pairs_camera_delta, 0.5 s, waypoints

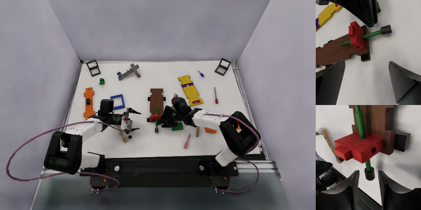R 19 106 993, -64 13 76, 74 37 56, 34. L -106 86 956, 95 10 28, -9 99 -5, 78. Camera 961, -1 -51 -86

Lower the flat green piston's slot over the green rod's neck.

R: position x=+36 y=-20 z=-25 rotation rx=+0.1 ry=+12.5 rz=-10.5 grip=+1 | L: position x=+0 y=+0 z=+0 grip=+1
